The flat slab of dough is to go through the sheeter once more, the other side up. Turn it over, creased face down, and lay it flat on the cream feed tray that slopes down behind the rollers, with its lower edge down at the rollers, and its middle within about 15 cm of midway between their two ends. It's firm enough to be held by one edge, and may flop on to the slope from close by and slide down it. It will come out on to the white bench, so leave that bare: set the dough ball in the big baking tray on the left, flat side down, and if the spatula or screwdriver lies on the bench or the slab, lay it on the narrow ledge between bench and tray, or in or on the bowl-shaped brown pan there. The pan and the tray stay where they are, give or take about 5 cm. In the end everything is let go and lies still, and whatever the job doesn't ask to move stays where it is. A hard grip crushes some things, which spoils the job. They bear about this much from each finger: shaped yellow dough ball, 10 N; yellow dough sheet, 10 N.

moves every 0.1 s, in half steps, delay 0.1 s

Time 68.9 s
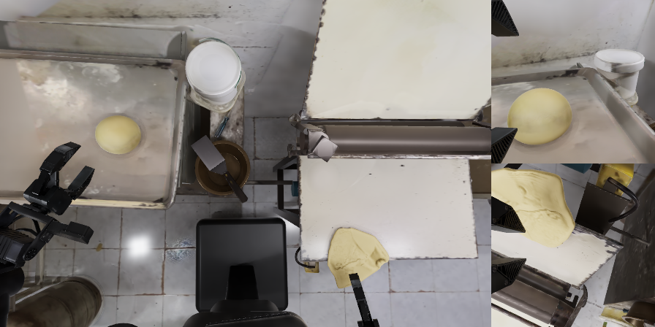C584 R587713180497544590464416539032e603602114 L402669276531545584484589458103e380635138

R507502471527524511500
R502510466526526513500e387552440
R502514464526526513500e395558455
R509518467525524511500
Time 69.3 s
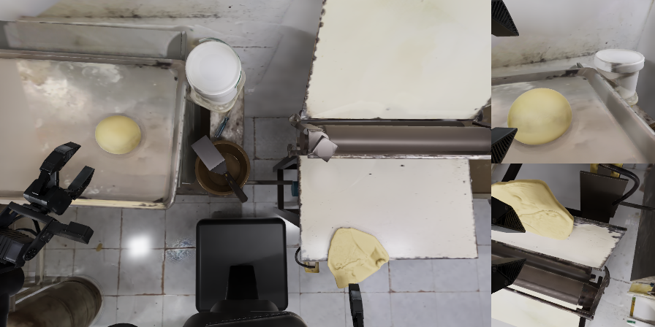C584 R586713173509525596479406526032e582611100 L402669276531545584484589458103e380635138

R509522467523524512500
R503524468521522512500e435564491
R503526468521522512500
R509528471519522510500
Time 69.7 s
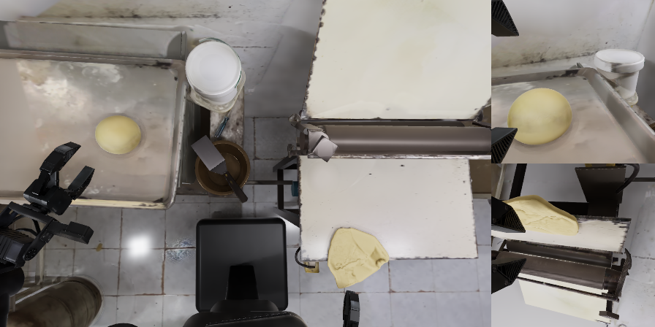C584 R587716166523510597491401512032e569623098 L402669276531545584484589458103e380635138

R503532475517518510500
R502536482515516510500e459562510
R503538488511512507500e461558514
R505528493508508503500
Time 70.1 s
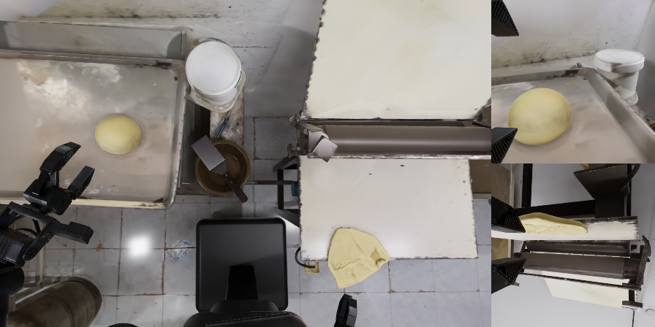C584 R586723161534502594500400502032e562634099 L402669276531545584484589458103e380635138

R506524497
R504524502
R504520502e483522508
R502516502e483520508
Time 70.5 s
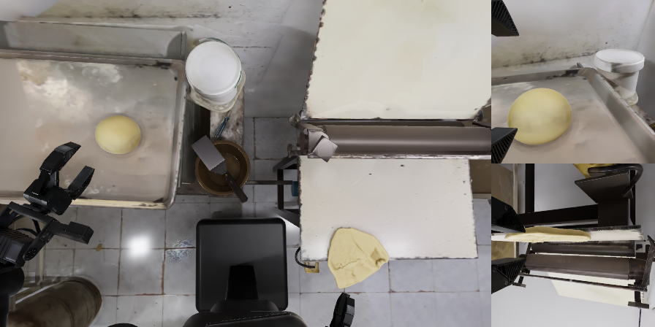C584 R586727162534500594501400500032e560640101 L402669276531545584484589458103e380635138

R508514499500504498500
R504512502
R502512502
R502512500
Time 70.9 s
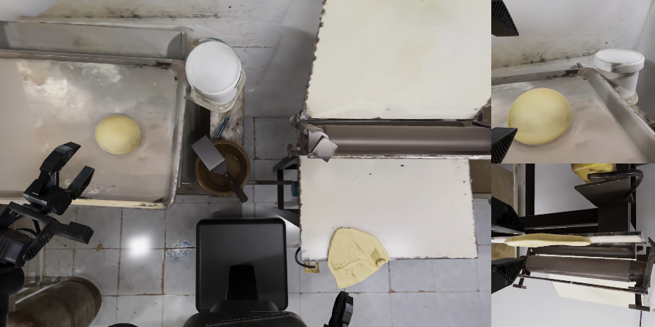C584 R587729162536500593500400500032e558643102 L402669276531545584484589458103e380635138

R502512500
R502508500
R504504502
R504502500
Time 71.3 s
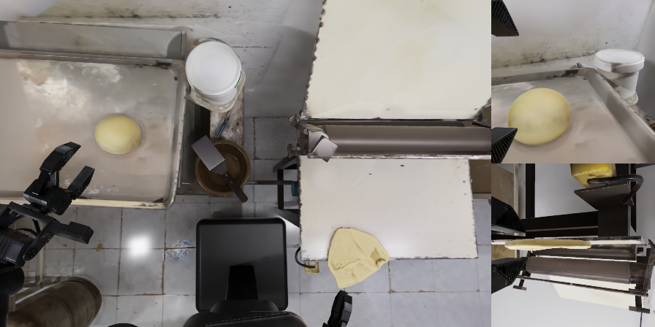C584 R587730162536500593500400500032e558644103 L402669276531545584484589458103e380635138

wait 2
R510502521
R519502542
R522496556
R524496556
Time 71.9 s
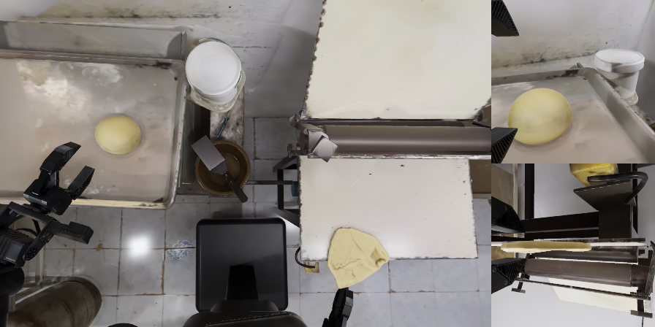C584 R589731168536501593500400501032e559645103 L402669276531545584484589458103e380635138

R521496550
R519496544
R516496535
R513496529
